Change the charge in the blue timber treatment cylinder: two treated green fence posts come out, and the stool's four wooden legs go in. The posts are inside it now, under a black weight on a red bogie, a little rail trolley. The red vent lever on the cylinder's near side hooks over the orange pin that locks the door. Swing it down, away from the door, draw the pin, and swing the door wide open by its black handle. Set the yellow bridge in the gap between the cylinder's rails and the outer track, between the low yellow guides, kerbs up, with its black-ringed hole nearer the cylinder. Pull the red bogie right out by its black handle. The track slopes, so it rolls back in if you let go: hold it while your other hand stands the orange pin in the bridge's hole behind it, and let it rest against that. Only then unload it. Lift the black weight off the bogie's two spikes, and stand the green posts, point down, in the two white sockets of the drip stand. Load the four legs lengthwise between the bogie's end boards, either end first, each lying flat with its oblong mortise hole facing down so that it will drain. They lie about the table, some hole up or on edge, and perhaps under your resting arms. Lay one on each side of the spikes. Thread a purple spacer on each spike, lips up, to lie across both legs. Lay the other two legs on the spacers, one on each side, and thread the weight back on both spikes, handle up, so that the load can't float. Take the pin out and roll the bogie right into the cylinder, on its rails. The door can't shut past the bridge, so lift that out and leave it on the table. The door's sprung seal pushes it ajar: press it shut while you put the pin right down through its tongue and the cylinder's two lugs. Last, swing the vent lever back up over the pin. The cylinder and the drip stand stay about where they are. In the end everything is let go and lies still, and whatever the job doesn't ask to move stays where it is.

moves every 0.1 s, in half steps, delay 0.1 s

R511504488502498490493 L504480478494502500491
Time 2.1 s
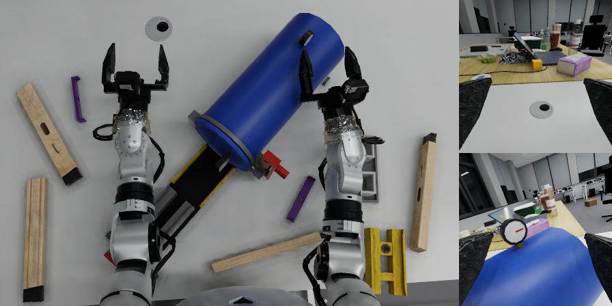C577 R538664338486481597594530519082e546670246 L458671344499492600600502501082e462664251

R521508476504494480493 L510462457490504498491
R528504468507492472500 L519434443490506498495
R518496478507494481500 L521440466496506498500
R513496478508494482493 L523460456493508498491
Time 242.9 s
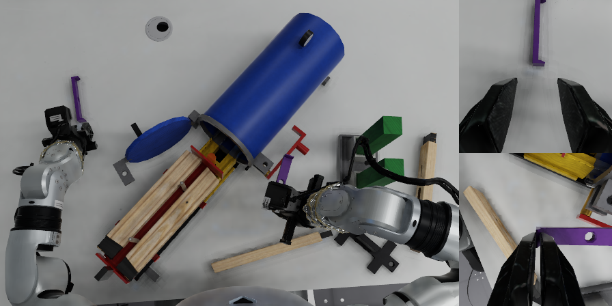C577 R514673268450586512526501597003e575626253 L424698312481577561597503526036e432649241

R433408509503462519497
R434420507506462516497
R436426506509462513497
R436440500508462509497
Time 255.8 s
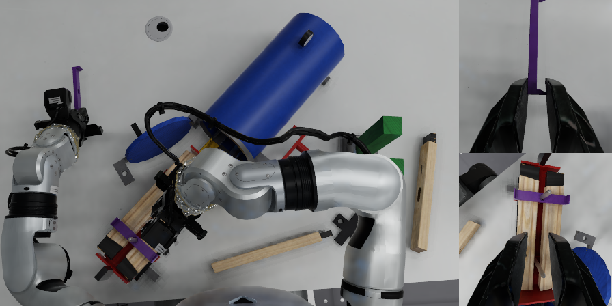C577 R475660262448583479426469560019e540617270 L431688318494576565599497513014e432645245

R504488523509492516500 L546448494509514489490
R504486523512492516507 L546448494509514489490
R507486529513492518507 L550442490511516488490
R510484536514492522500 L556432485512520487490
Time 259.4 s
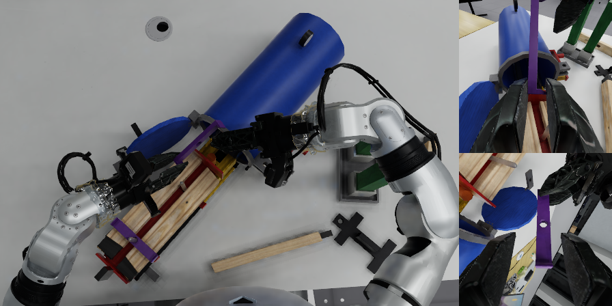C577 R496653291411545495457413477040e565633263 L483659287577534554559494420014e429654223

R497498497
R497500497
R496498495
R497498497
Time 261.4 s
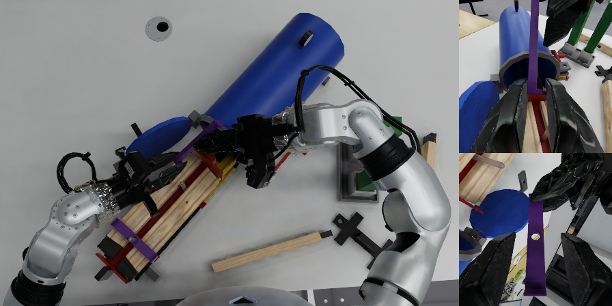C577 R488655291410544495458412477040e561635265 L483659287577534554559494420014e429654223

R483512499
R484510500
R486512499
R486512499
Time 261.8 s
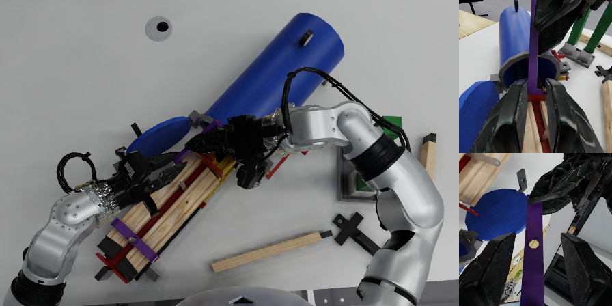C577 R485656291411544495458412477040e559636266 L483659287577534554559494420014e429654223

R489510502
R493508501
R498506501
hold
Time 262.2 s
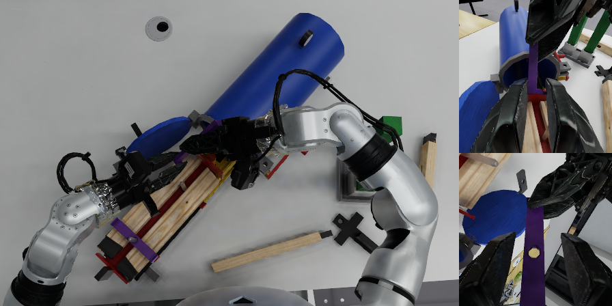C577 R484657291411545495458412477040e558636266 L483659287577534554559494420014e429654223

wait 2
R501506502
R501506502
R503506500500500500465
R502504499499500498465
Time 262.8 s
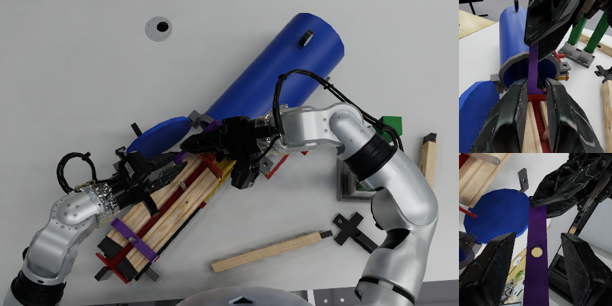C577 R484658291411545495457413477026e558637266 L483659287577534554559494420014e429654223

R502502499499500498480
R500502500500500497490
R500502500500500497490
R500500500502500499490
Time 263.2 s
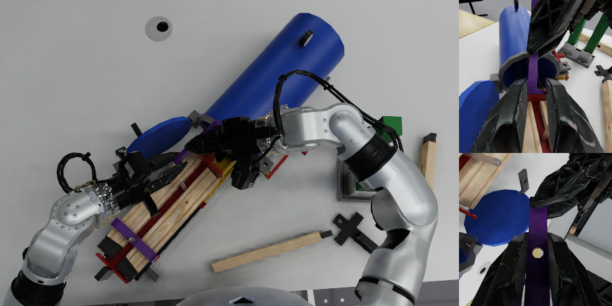C577 R484658291411545495458412477016e558637266 L483659287577534554559494420014e429654223

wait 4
L500498500501500502516
L500498500501500502516
L500498500500500500512
hold
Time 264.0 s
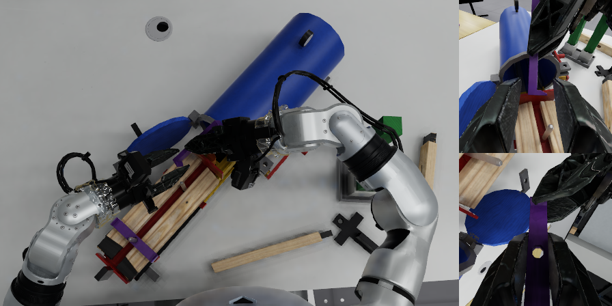C577 R484658291411545495457413477016e558637266 L483659287577534554559494420028e429654223

hold
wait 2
R511496509490508504490 L475492484
R519494518480516507490 L454482469
R517492517478518509490 L455474467
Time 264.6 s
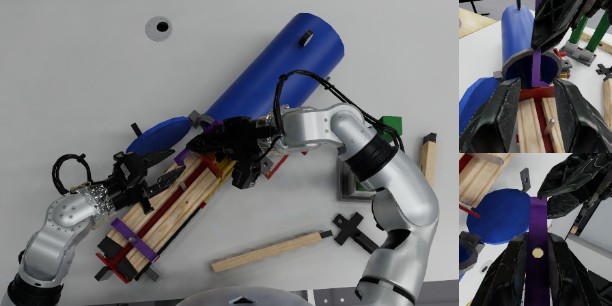C577 R485658292410544497457412481016e559637266 L478659285575536555561494421028e429652220

R517494517477518507490 L455464467
R517494517477518507490 L449464463
R517494517475520508490 L440464459
R521494521471524510490 L460472476
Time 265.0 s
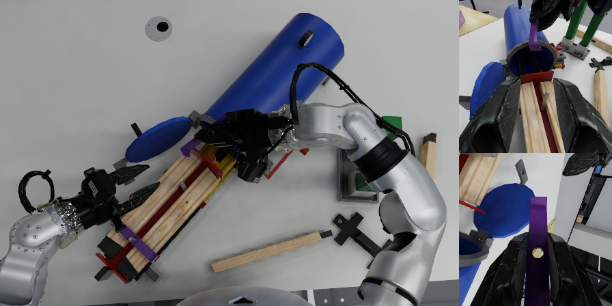C577 R489657295409541502459409497016e561637264 L469655278576536554560494420028e427648212

R523492523468526512490 L482482492
R521490521465528515490 L496492498
R521492521464530513490
R519492518464530513490
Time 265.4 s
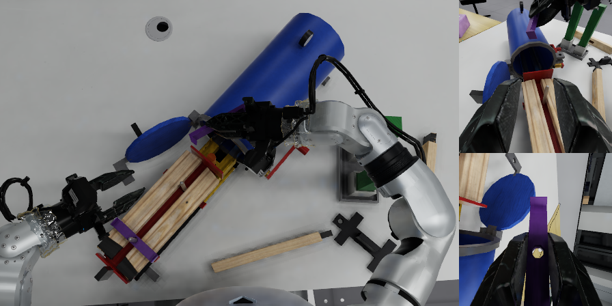C577 R493656299407536511467408522016e565637262 L467652277576534555560495420028e427647209

R517492517465528512490
R515494514465528512490
R513494512467528513490
R511496509465530515490
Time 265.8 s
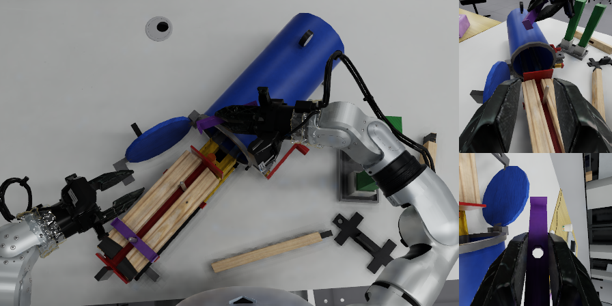C577 R495655301408534520478413545016e568638260 L467652277576534555560495420028e427647209

R507496508465530515490
R503498503467530513490
R501500502467530513490
R499504498465530512490
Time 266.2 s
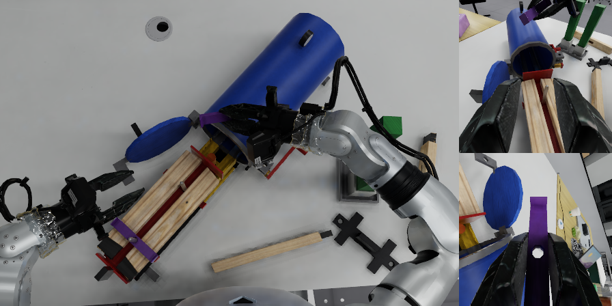C577 R495655301410532529494423564016e570638257 L467652277576534555560495420028e427647209

R496506495465530512490
R493508492465530512490
R491510489467530511490
R487512485467530511490
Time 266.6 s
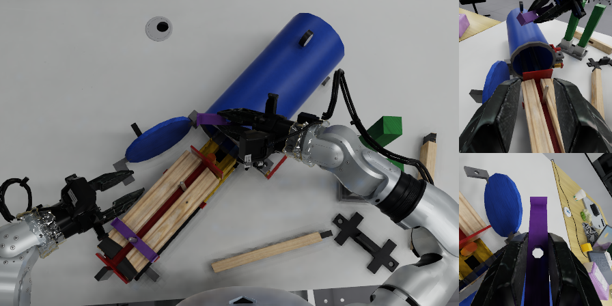C577 R494656299414533538511438578016e571638257 L467652277576534555560495420028e427647209

R484516482467530511490e490522504
R480518477465530512490e483530507
R479518476467532511490
R479518473468530509490
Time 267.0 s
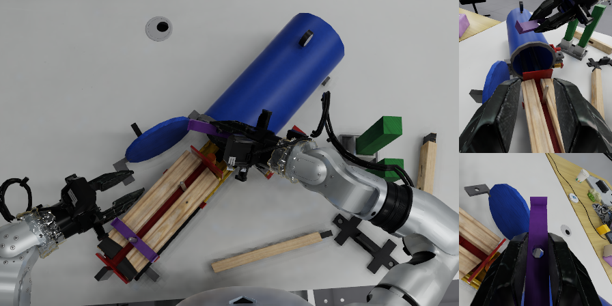C577 R489657295419535547530456585016e568642258 L467652277576534555560495420028e427647209

R476522470467530508490
R475526469465530509490
R474526464465530509490
R474528464467530508490
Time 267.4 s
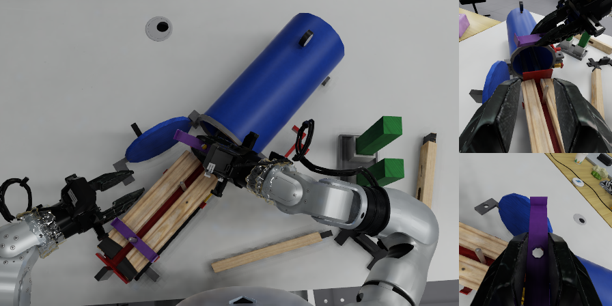C577 R483660290425540553547476585016e560649260 L467652277576534555560495420028e427647209

R473528463466528506490
R474528464468526507490
R478528472473524505490
R480526475477520504490
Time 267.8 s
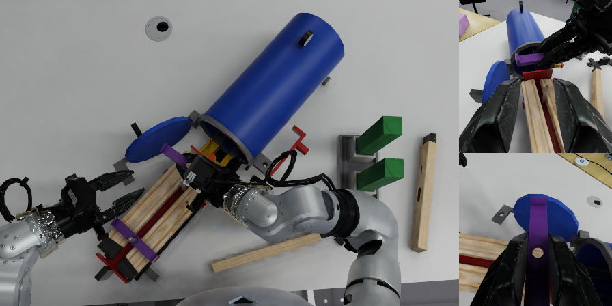C577 R477663284432545557561493579016e551655261 L467652277576534555560495420028e427647209

R487520482483512502490
R494522487490506501490
R496524490493504501490
R495524491496502501490
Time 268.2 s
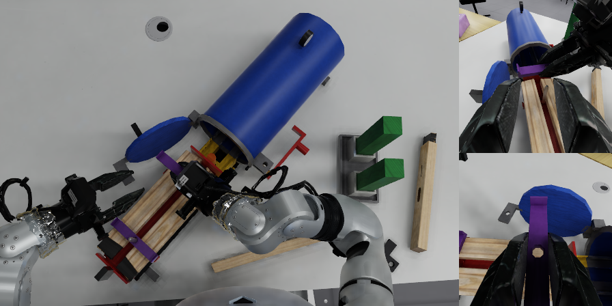C577 R475666282435549558566500575016e547658260 L467652277576534555560495420028e427647209

R493520492496502501490
R493520492
R493520492496502501490
R496518493
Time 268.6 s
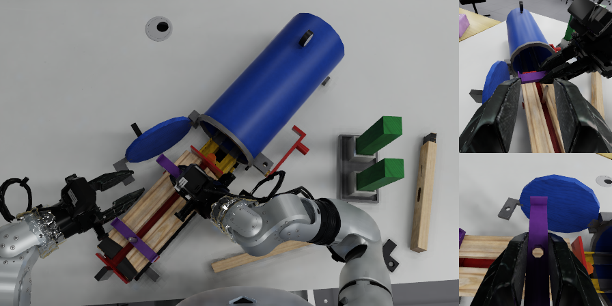C577 R475668281435550558567501574016e547660258 L467652277576534555560495420028e427647209

R496512493
R498508494
R498506494
R498506494
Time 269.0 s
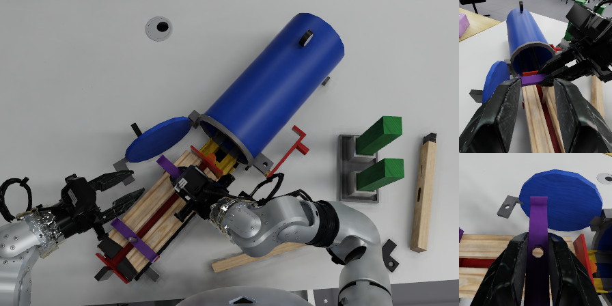C577 R475669281435550558567501574016e547661258 L467652277576534555560495420028e427647209

R498506494
R498506494
R498506494
R498506494
R498506494
R499504496
R497502497
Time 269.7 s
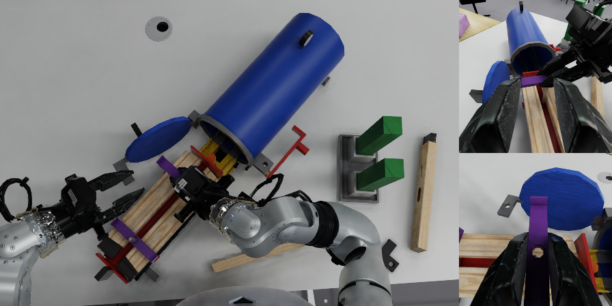C577 R474670281435550557567502574016e547661257 L467652277576534555560495420028e427647209

R497502497
R499502496
R499502496
R499502496
R496502495
R498502494
R499502496
R499502496
R499502496
R499502496
R499502496
R499502496
R499502496
R497502497
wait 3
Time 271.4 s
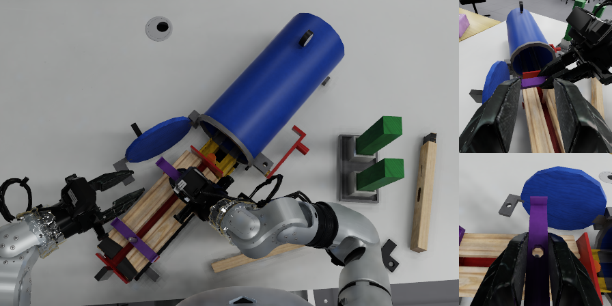C577 R474670280435550557567502574016e547662257 L467652277576534555560495420028e427647209

R499506498501500502490
R499512498503500503490
R499514498504500505490
R500514500
R500514500
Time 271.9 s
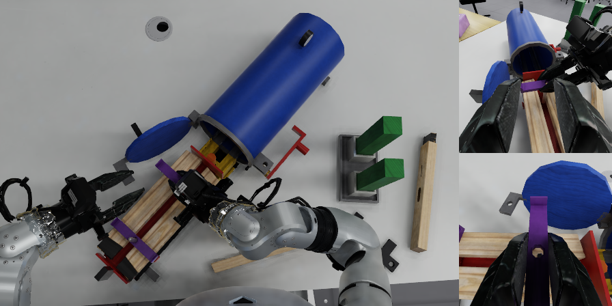C577 R474672280434548558567503574016e548663255 L467652277576534555560495420028e427647209

R500512500
R500514500
R501516502
R501516502
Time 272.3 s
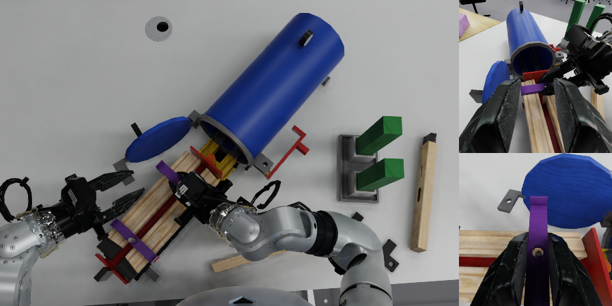C577 R474675280434547558567503574016e549664254 L467652277576534555560495420028e427647209

R501516502
R501518502
R502516499
R502516499
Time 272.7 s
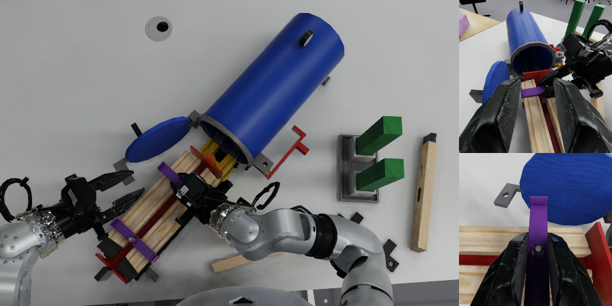C577 R474677280434548558567502574016e549665253 L467652277576534555560495420028e427647209

R500516500
R501516502
R501518502
R502518499
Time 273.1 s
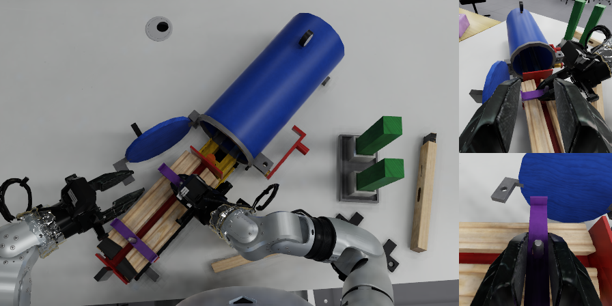C577 R474680280434548558567502574016e550666251 L467652277576534555560495420028e427647209

R502516499
R500516500
R500516500
R500516500
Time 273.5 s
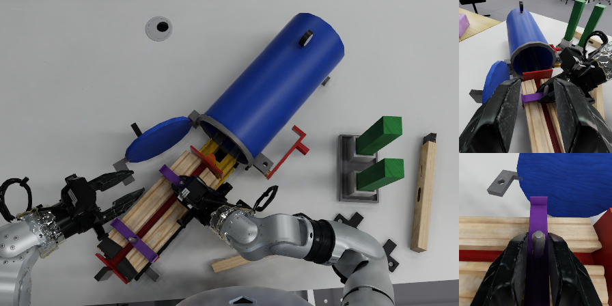C577 R474683280434548558567502574016e550666250 L467652277576534555560495420028e427647209

R502510499
R503504500
hold
hold
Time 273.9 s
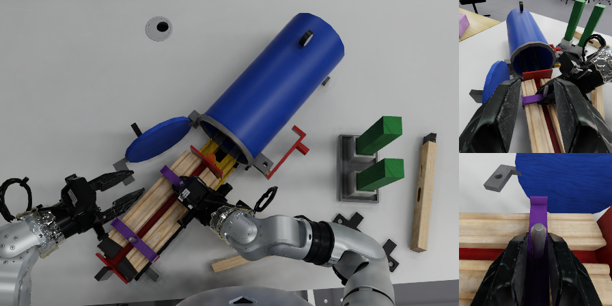C577 R474684280434548558567502574016e551666250 L467652277576534555560495420028e427647209

hold
hold
R500500500500500500514
R499500498500500500511
R500500500500500500507
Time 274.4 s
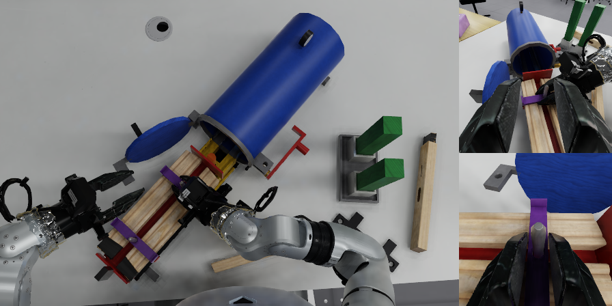C577 R474684280434548558567502574026e551666250 L467652277576534555560495420028e427647209

hold
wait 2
R511474491
R523448480
R523444477
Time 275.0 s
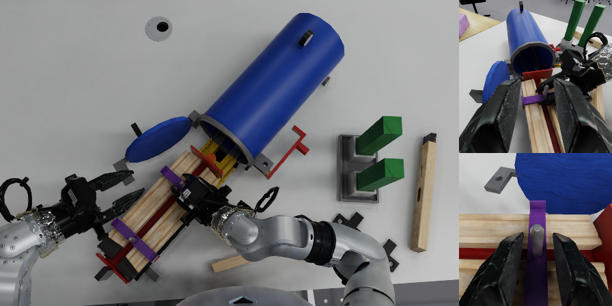C577 R475680279435547559568502574026e551666250 L467652277576534555560495420028e427647209

R522438491501500504500
R525432507502502506500
R522440510
R523444520502502506509 L519518497492504507505
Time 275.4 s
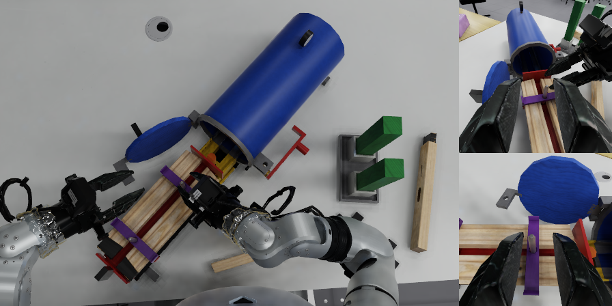C577 R479669279434544560568502573026e554663253 L467652277576534555560495420028e427646210

R525446534505504509509 L536534492484508512505
R530440546509506511505 L549546489477512513500
R533438546509504511506 L555548481477514513506
R535436546512504511506 L560550474478516514506
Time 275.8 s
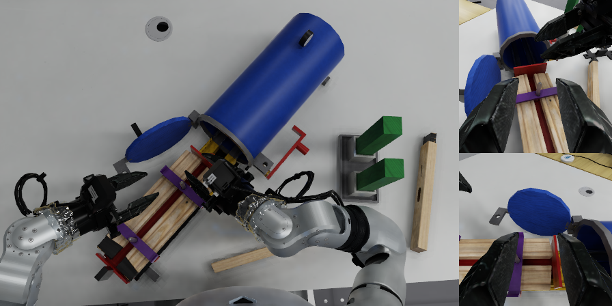C577 R485659286433538564570502572037e558658256 L474658276576545547556491417035e426645213

R538438546512504511500 L561552470481516514500
R544440544514504509507 L560554463485518516506
R548438543515504508507 L559558458488522516505
R551438543515504508500 L559558456489524518500
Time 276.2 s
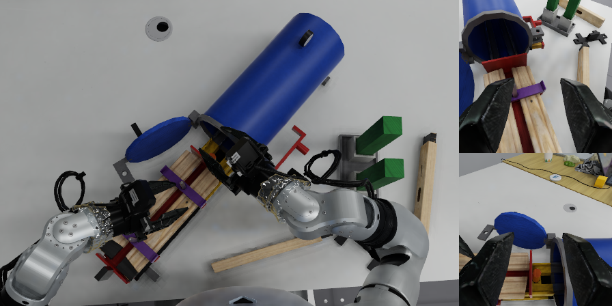C577 R492650293433530568571499570046e564652255 L485666271576555534547489412043e425645219

R556440539518502505508 L555560457492522518500
R563442538521502506507 L553564454496522517500
R567444537522504504500 L550566454498524515500
R545458527517504504500 L532544469499516511500
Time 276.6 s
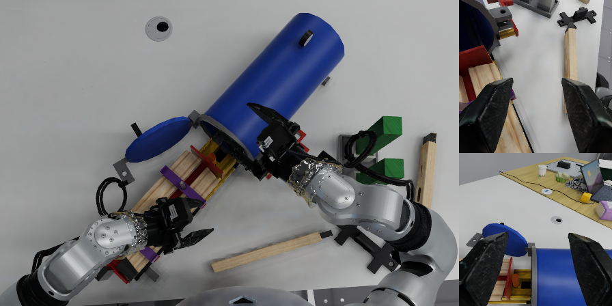C577 R502641298432521570570494571053e571648251 L495676263575563522535490407043e427648225

R548462519518504500507 L529544469502518511500e509510519
R560466517523502499507 L535550464505520512500e512514519
R577460518529504496500 L547558456508526512500
R550464514523502499500 L533540468507518508500
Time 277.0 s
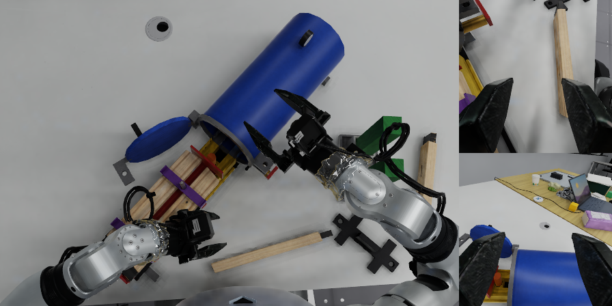C577 R511638300432515572570486570060e576646245 L500685258572567515525494403043e429652228

R548470506523502496500 L529542466508518506500
R550482499523500493500 L528544465509520508500
R557486498523500490500 L534544462511522506500
R544478499525500492500 L526538469511520506500
